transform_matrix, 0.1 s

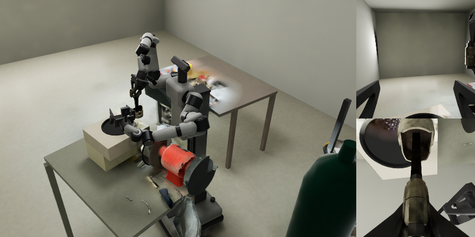R 371 55 442, 48 6 -88, -11 99 1, 21. L 495 129 414, -5 -94 34, -100 4 -3, 89. Base. Camera 909 1511 1316, -40 -72 -56, -87 49 0
right matrix: -0.870 -0.110 0.480 0.371 -0.093 0.994 0.059 0.055 -0.484 0.007 -0.875 0.442; gripper: 0.021
left matrix: -0.019 -0.999 -0.047 0.495 0.344 0.037 -0.938 0.129 0.939 -0.034 0.343 0.414; gripper: 0.089
base: 0.000 0.000 0.000

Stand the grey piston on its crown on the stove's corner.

right matrix: -0.868 -0.106 0.486 0.363 -0.088 0.994 0.059 0.067 -0.490 0.008 -0.872 0.427; gripper: 0.000
left matrix: -0.003 -0.999 -0.045 0.498 0.349 0.041 -0.936 0.131 0.937 -0.018 0.348 0.408; gripper: 0.090
